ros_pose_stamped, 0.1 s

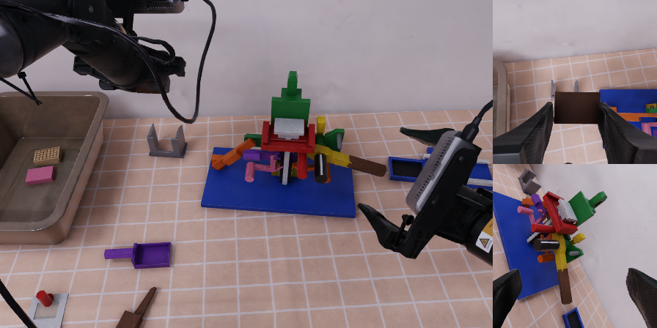R 355 -153 158, 84 47 -28, 49 -45 75, 100. L 509 166 193, 57 -13 -81, -14 -99 5, 43. Camera 14 18 543, 68 2 -73, -1 -100 -3
right_pose: {position: {x: 0.3547, y: -0.1531, z: 0.1579}, orientation: {x: 0.612, y: 0.514, z: 0.591, w: 0.114}}
right_gripper: {position: 0.0997}
left_pose: {position: {x: 0.5089, y: 0.1664, z: 0.1930}, orientation: {x: 0.949, y: -0.059, z: 0.305, w: 0.047}}
left_gripper: {position: 0.0435}

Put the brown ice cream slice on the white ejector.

right_pose: {position: {x: 0.3520, y: -0.1543, z: 0.1604}, orientation: {x: 0.611, y: 0.510, z: 0.594, w: 0.114}}
right_gripper: {position: 0.1003}
left_pose: {position: {x: 0.4987, y: 0.0949, z: 0.2124}, orientation: {x: 0.949, y: -0.063, z: 0.305, w: 0.048}}
left_gripper: {position: 0.0399}
